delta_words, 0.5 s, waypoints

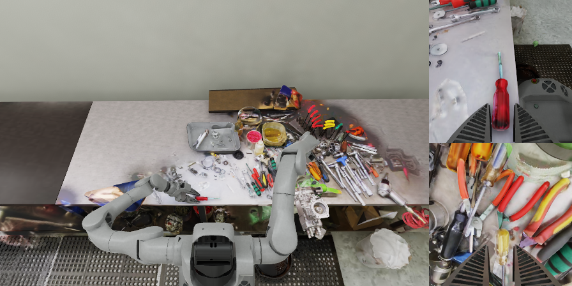R 472 1351 751, 1 96 28, -71 20 -68, 36. L -125 1406 492, 64 77 0, 0 0 -100, 34. Camera 1429, -1 84 53, 100 2 0

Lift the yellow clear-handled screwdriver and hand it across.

R left 3 down 38 away 8 cw 1 open 2 L right 8 up 54 away 7 tipaway 0 open 1
